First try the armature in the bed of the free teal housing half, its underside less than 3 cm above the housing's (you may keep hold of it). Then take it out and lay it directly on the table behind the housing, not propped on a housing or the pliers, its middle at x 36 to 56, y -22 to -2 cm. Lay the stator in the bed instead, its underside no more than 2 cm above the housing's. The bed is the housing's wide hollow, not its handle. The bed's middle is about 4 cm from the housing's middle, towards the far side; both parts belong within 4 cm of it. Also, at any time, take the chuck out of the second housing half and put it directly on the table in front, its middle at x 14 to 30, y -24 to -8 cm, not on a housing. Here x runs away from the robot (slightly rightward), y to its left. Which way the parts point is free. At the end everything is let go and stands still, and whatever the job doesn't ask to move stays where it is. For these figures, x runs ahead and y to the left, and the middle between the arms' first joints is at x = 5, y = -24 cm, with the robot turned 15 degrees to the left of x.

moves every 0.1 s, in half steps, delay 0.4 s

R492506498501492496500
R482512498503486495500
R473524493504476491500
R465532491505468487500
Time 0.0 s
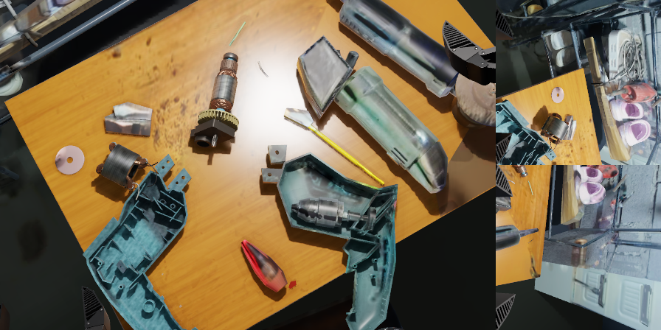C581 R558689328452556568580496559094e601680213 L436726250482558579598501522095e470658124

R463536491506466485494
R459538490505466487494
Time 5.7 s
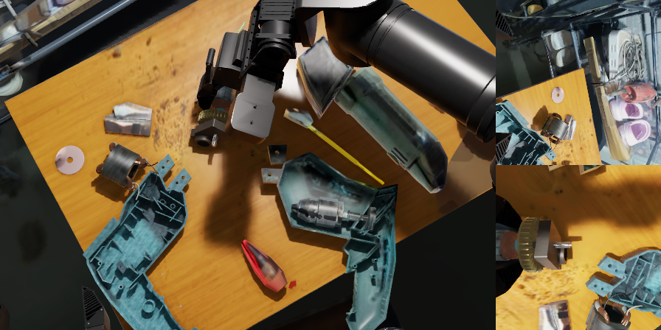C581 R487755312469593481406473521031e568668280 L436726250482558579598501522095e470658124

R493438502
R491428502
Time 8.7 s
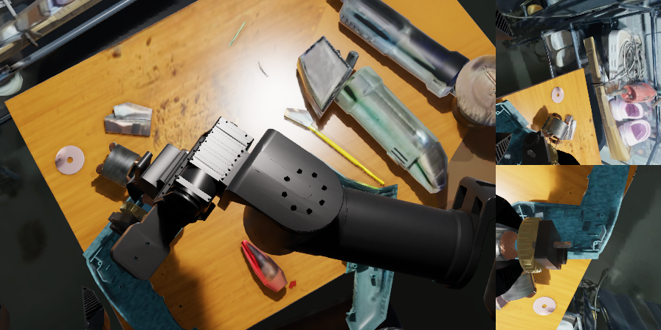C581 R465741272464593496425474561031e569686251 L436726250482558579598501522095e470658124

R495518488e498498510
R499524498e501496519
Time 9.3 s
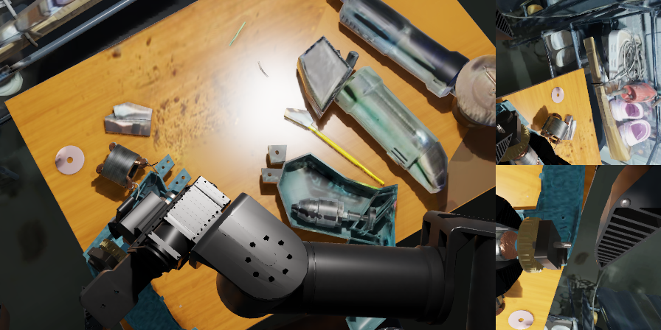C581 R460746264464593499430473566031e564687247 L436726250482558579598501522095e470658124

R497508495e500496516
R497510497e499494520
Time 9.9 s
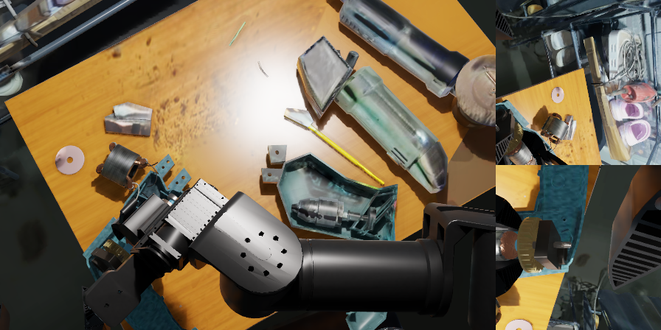C581 R459751264464593499429473566031e564686249 L436726250482558579598501522095e470658124

R499502496
hold
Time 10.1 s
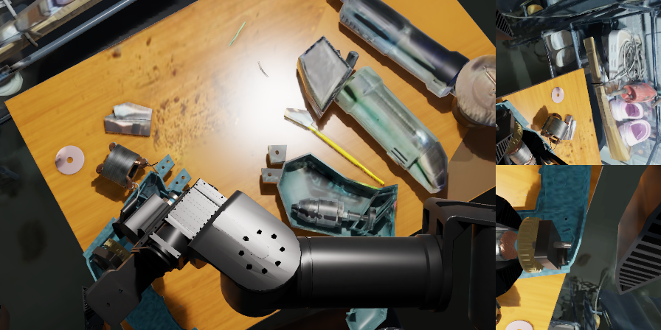C581 R460752264464593499429473566031e564686250 L436726250482558579598501522095e470658124

Re500498508
Re500498508
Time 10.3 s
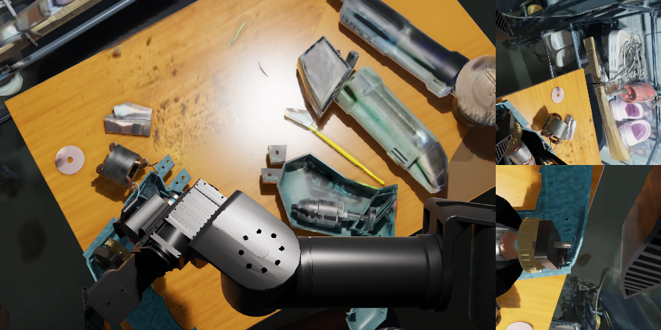C581 R460752264464593499429473566031e564686250 L436726250482558579598501522095e470658124

hold
hold
hold
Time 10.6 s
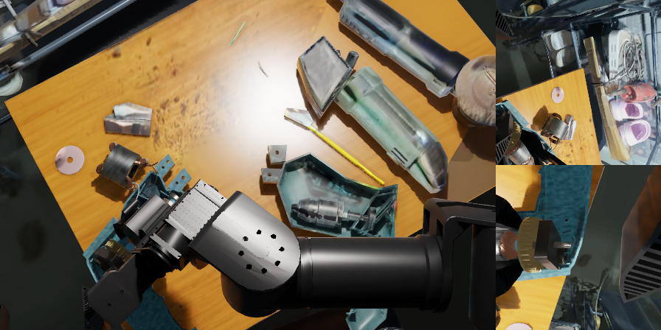C581 R460753263464593499429473566031e564686250 L436726250482558579598501522095e470658124

hold
R500478500
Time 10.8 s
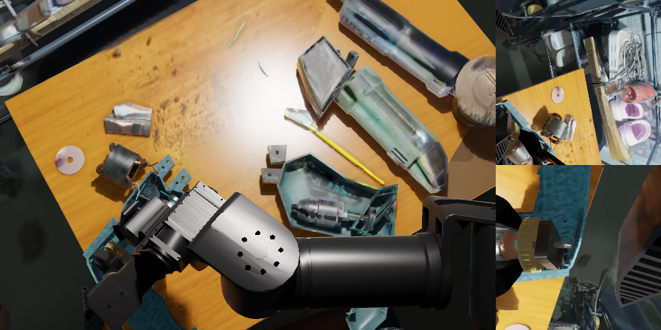C581 R460752263464593500429473565031e564686251 L436726250482558579598501522095e470658124

R501456502
R507432522500506502490
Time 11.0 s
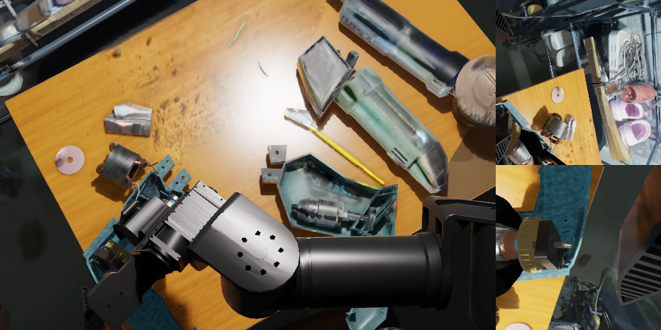C581 R459752263464593499429473565031e564686251 L436726250482558579598501522095e470658124

R517420539500514502490
R524440560502522500490
R528468563502524500490e514490526
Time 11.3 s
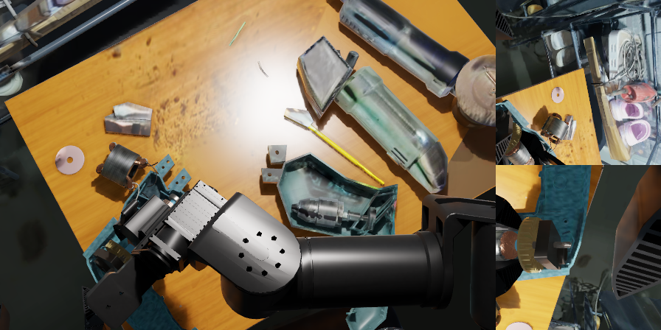C581 R460746264464593499430474566031e565685252 L436726250482558579598501522095e470658124

R533484564500524500490e518490527
R518488542502514500490
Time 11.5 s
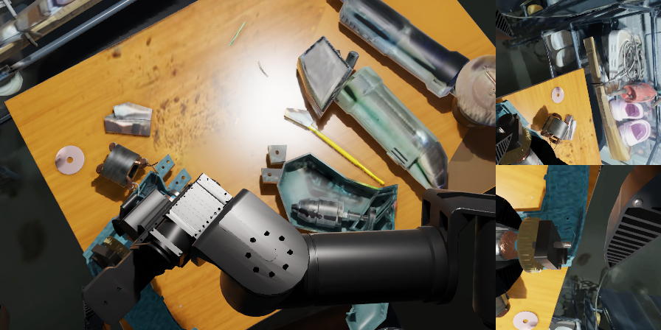C581 R462741267464593500432474569031e566685253 L436726250482558579598501522095e470658124

R518492542500514500490
R528496554500520500490
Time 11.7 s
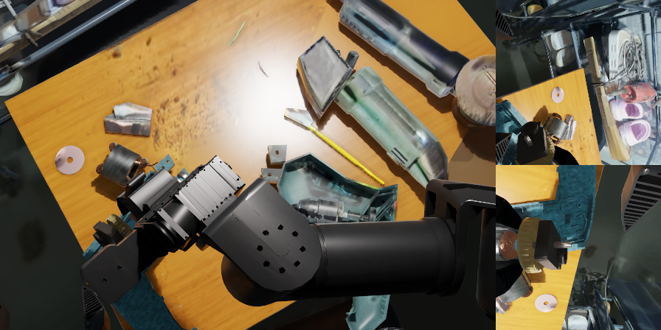C581 R465737273464593504439474575031e567684256 L436726250482558579598501522095e470658124

R536498571500526500490
R522498543500516500490
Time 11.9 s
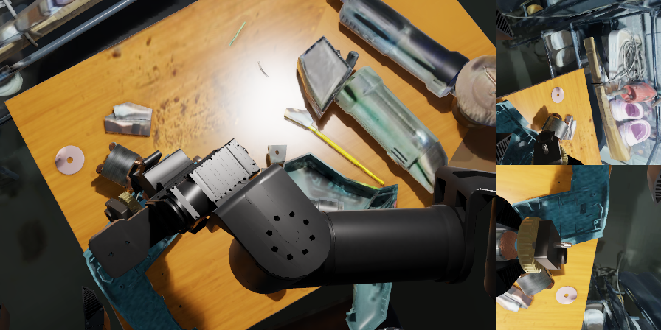C581 R467736279465593507444473579031e569683257 L436726250482558579598501522095e470658124

R522502543500516500490
R529506555500522500490
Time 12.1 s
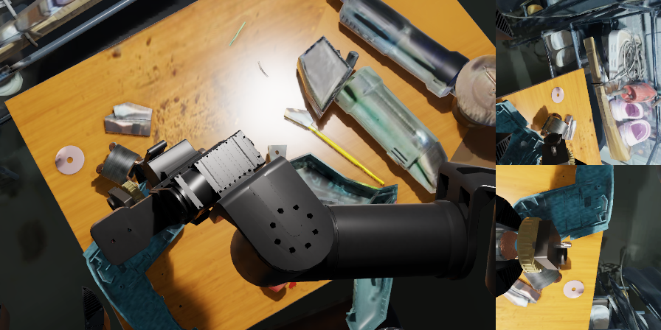C581 R470735283465593509449473582031e569683258 L436726250482558579598501522095e470658124

R538508569500526500490
R524506543500516500490e507492514
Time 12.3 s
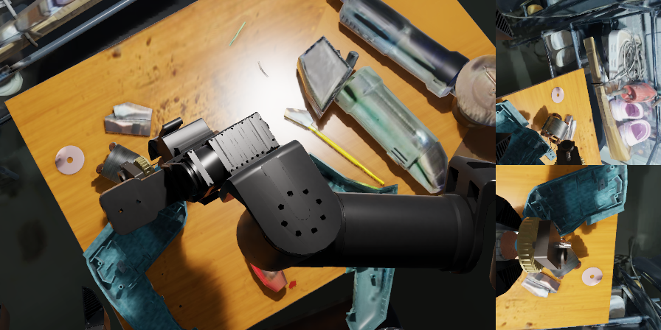C581 R472735289466593511454473585031e570683258 L436726250482558579598501522095e470658124

R523514541500516498490e505494514
R528522554500520498490
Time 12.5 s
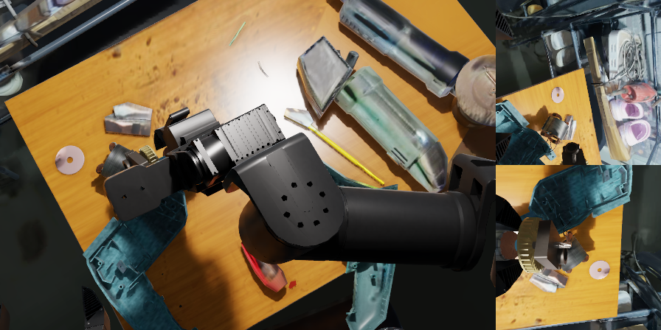C581 R475735294466593513461473588031e571683258 L436726250482558579598501522095e470658124

R533526566500524500490
R521516540500516500490
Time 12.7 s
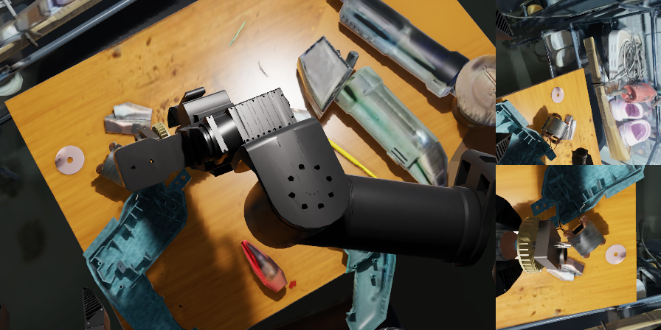C581 R478736299467593515467474591031e572682259 L436726250482558579598501522095e470658124

R516530527500512500490
R515550529500512500490
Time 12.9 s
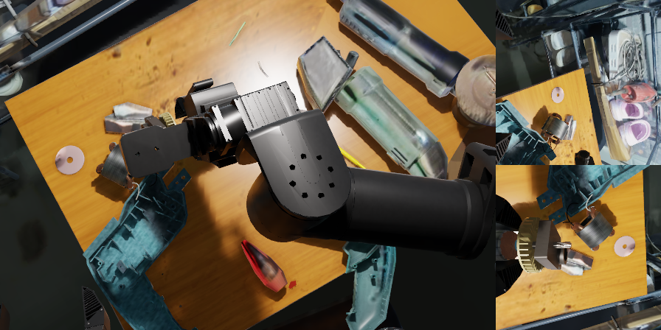C581 R480738304469593518473473592031e572682260 L436726250482558579598501522095e470658124

R520548526499512498490
R509546513
